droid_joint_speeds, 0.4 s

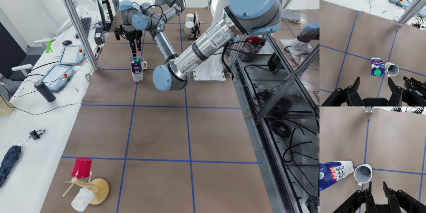R joints 44 -36 79 -97 119 50, 585 -85 170, 0 0 -100, 9 -100 0, 38. L joints -52 -146 -89 -69 -124 -64, 594 125 282, 0 0 -100, 26 -97 0, 87. Camera 382 1106 1008, 2 -58 -82, -100 -2 -1

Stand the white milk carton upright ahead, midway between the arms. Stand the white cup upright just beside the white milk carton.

[0.00, 0.00, -0.01, 0.00, 0.00, 0.00, 0.56, 0.00, 0.00, 0.01, 0.00, 0.00, 0.00, 0.00]
